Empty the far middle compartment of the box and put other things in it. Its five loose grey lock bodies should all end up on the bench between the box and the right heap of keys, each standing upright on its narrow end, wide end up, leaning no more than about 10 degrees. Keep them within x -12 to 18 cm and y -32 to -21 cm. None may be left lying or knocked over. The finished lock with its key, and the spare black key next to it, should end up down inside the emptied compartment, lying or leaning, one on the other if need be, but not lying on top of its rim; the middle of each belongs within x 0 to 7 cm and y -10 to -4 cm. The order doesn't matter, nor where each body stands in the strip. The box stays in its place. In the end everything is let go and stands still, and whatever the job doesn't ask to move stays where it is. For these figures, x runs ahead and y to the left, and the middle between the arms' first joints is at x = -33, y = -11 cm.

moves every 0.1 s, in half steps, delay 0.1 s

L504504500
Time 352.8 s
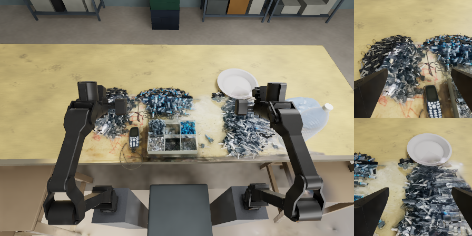C557 R586660373498568573600500503086 L434660371500568573600499500087

L510508499496502502500
L535522496487508505460
L555532496483512510460
L583554493472518513460
L601564493466522514474
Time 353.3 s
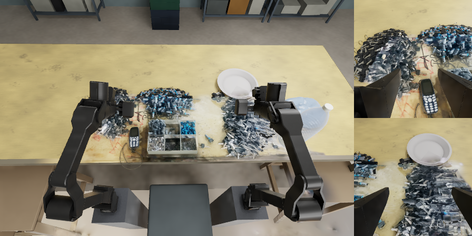C557 R586660373498568573600500503086 L442666370502575566600504493039

L615572492464526514500
L616572490464528514500
L618572491463530510500
L618572491463532508500
L615572492465532506500
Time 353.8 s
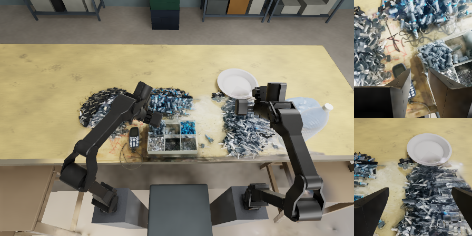C557 R586660373498568573600500503086 L471684368505592539594509468023

L612570490465532506500
L593556492472526503500
L575544494478522502500
L543526497488512499500
L522512498494506499500
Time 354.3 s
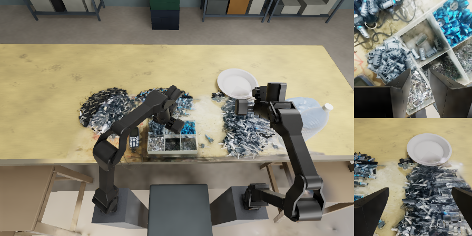C557 R586660373498568573600500503086 L494699365508599513584501446023

L506504501
hold
hold
hold
L500500500498496500500
L502502500498490498500
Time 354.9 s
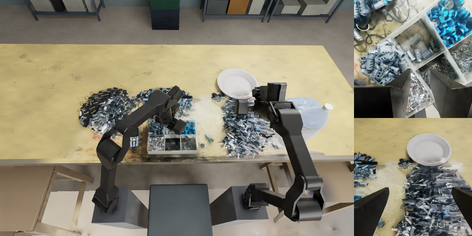C557 R586660373498568573600500503086 L496700365508599511584500445023

L503504506494464495500
L507510507491440493500
L511512511489418493500
L513518513487406493500
L513518513487400493500
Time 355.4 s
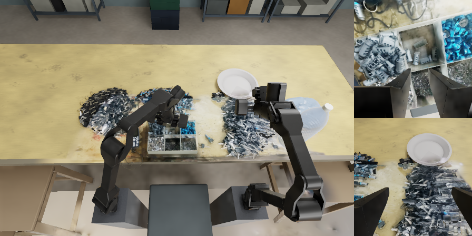C557 R586660373498568573600500503086 L497702367506599509599495488023

L511518513489398493500
L511518513489398493500
L510516515489400493500
L510516515488400495500
L511516513488400497500
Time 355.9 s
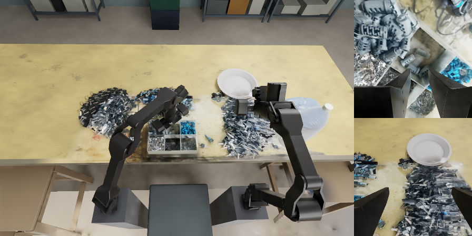C557 R586660373498568573600500503086 L500707371504600505572494569023

L513522513490398499500
L514528516492400499500
L515536514494412499500
L513538511494424499500
L507524509496452500500
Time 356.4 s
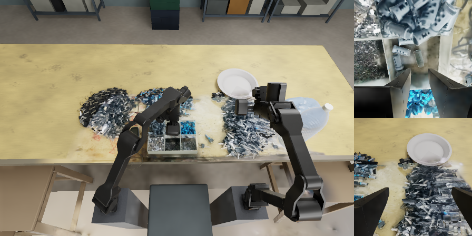C557 R586660373498568573600500503086 L503714374501600500498500600023

L506508505498474500500
L502500502500492500500
hold
hold
hold
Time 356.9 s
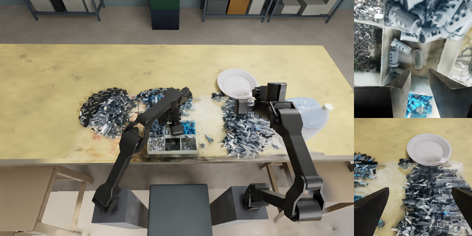C557 R586660373498568573600500503086 L503716375500600499481500598023

hold
L502504498500496500500
L500506500500492498500
L502518500500494498500
L502528500
L502532500
L500532500
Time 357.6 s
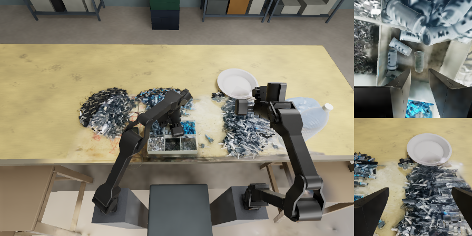C557 R586660373498568573600500503086 L504720374501600500478500597023

L500522500
L500512502
L502506502500498500484
L500504500500498500484
hold
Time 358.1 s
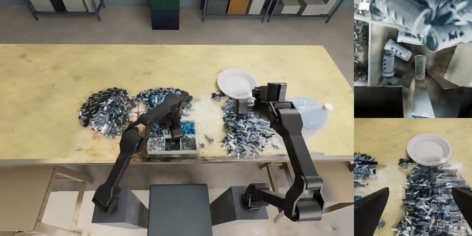C557 R586660373498568573600500503086 L504724374501600500477500597012

hold
hold
hold
R496504498499502506500 L500494500
R492506497501506510500 L500490500
R475520487498518536500 L500472498
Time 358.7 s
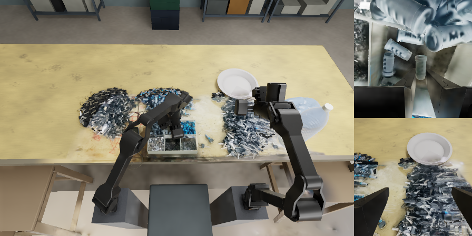C557 R585661373497568573600502501086 L504724374501600500477500597011

R458532479498526558500 L498454500
R443548472493538582500 L498440500502512498500
R433554469490544595500 L498438498500524498500
R429558466483546601500 L498456498503554494500
R429556466481544601500 L500476500505576490500
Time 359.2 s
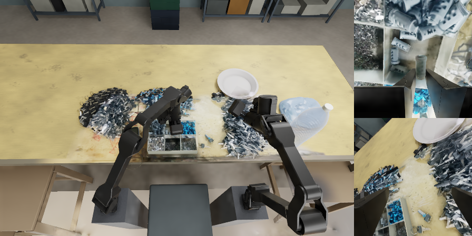C557 R573671366480566573576557470086 L503712374502600500489500599011

R431556464475542598460 L500496500507594491500
R431556464471540599460 L502498500509600489500
R429556464467538599460 L502498500513602489500
R429556466465536599474 L502498500515604490500
R431554466459534596500 L502498498517604490500
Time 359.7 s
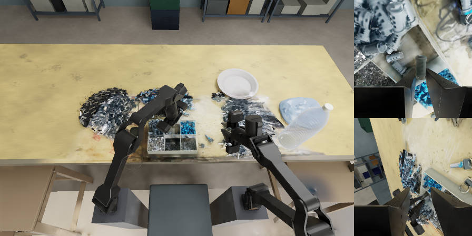C557 R556686358456555571496577437027 L503711374513599500565492576011

R435552467458530592500 L500500498517602490500
R450540475466520569500 L500500500521602488500
R464528482477514550500 L500500500523600488500
R483512492487508525500 L502500500527600489500
R492506495495502510500 L502498500529600489500
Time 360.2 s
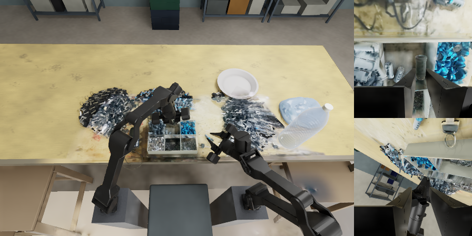C557 R543696351441543568444538427023 L504711374524597499597475495011

L506496499531600489500
L511496495533598490500
L528492487536596488500
L545490479538596488500
L560484470539598488500
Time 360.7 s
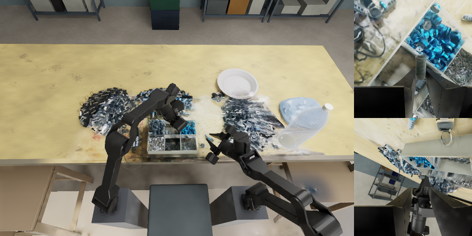C557 R543696351441543568442536427023 L507710373535594499554479419011

L566484469541596490500
L568482467545594489500
L570482469548592487500
L568482469547588489500
L568482469545584489500
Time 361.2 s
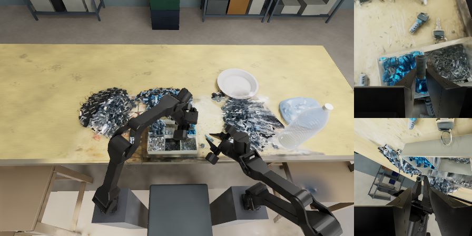C557 R543696351441543568442536427023 L524706365545589499475512404011

L559484472535562492500
L553488476525542495500
L532492485512520497500
L517494492506508499500
L506498499
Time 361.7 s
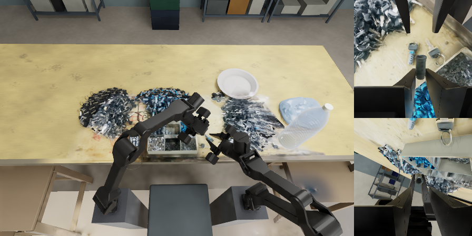C557 R543696351441543568442536427023 L536703359550587499440534428011

L502498500
hold
hold
hold
hold
